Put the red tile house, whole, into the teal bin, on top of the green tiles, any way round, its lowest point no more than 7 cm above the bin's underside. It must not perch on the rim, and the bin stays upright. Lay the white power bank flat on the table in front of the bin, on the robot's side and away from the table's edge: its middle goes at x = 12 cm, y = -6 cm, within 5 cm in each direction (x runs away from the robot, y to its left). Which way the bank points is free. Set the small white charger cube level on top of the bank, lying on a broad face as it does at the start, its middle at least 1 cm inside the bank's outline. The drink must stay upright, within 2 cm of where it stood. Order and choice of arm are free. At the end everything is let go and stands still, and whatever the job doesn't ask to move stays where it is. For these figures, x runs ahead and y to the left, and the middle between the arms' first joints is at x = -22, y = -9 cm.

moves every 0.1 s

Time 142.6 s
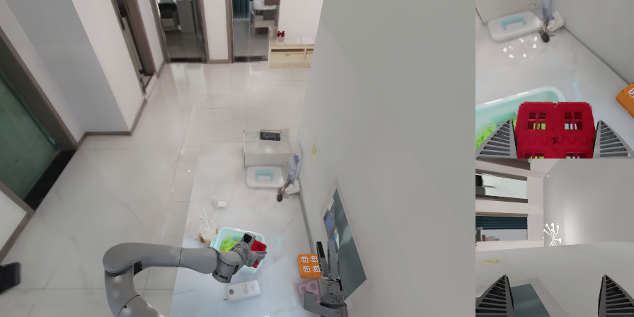C546 R568702345502458591499409458119e548716186 L510773375533578554585500448109e402677326

L474491525502487499500
L474493523501487499500
L475498524502488499500
L474506524502488499500
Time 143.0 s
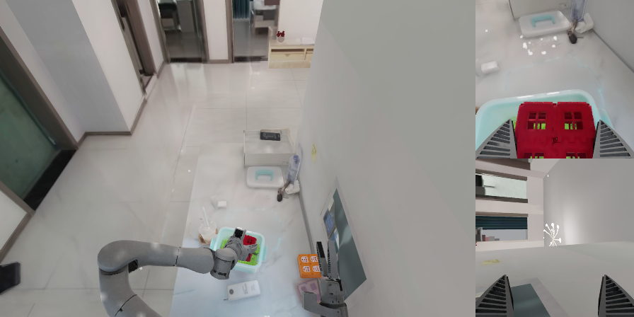C546 R568702345502458591499409458119e548716186 L499774382523578559593500463109e403670325

L480506520502491499500
L490515514502495499500e509498507
L494527508501497500500e513504512
L500518506
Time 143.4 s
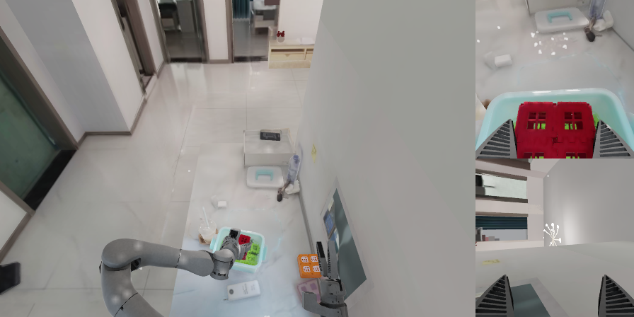C546 R568702345502458591499409458119e548716186 L494782386519577561595501470109e406670327

L502518504
L502520502
L501520501e514502510
L502516501e516497510
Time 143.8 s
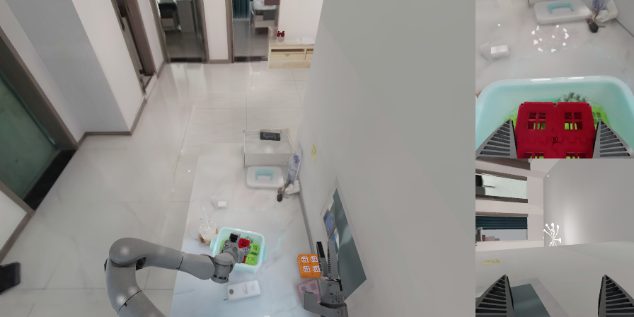C546 R568702345502458591499409458119e548716186 L493791386519577560595501470109e409673330

L504506505
L503505504
L502507502
L502506502e514493506
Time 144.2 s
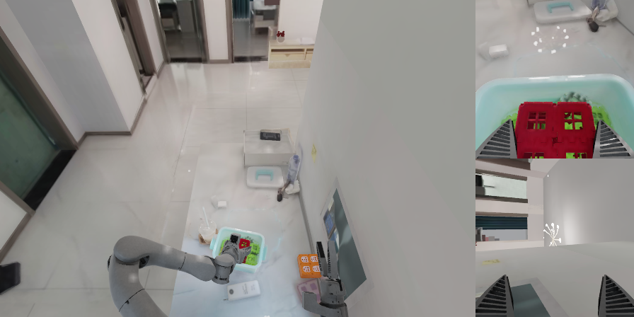C546 R568702345502458591499409458119e548716186 L493794386519577561595501470109e412673332

L502506502e517490507
L504500506
L503502504
L501504503
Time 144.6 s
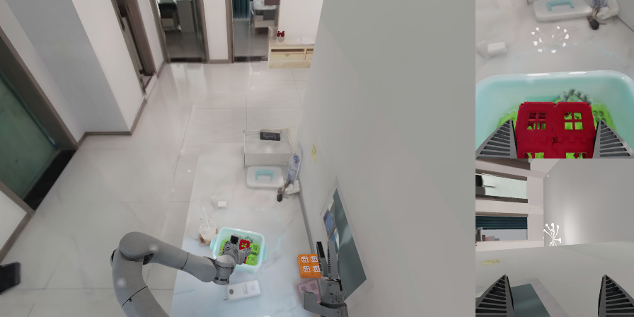C546 R568702345502458591499409458119e548716186 L494795387519577561595501470109e416671334

L501503502e515492505
L502501502e514491504
L504495505
L503497503
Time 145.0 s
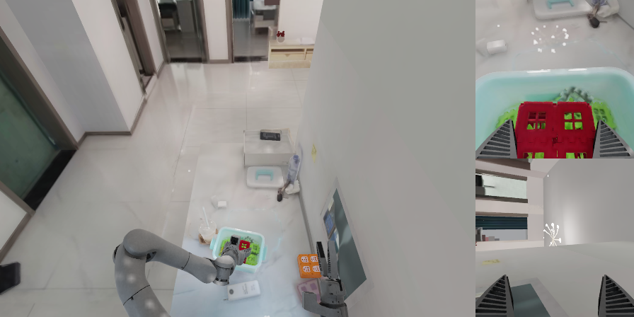C546 R568702345502458591499409458119e548716186 L494796386519577561595501470109e419670335

L502498503
L502498503
L502499502
L501499501
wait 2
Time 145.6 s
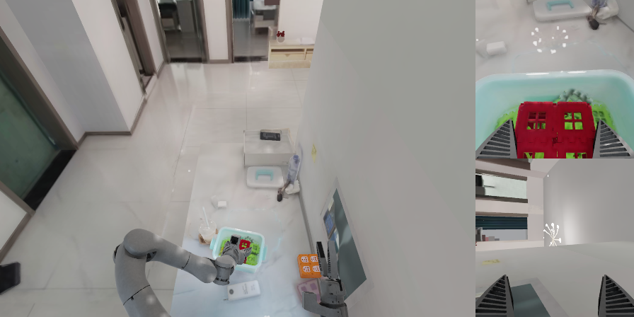C546 R568702345502458591499409458119e548716186 L494796387519577561595500470109e419669335

L500500501500499500514
L500500501500499500512
L499501499500500500508
L498501499
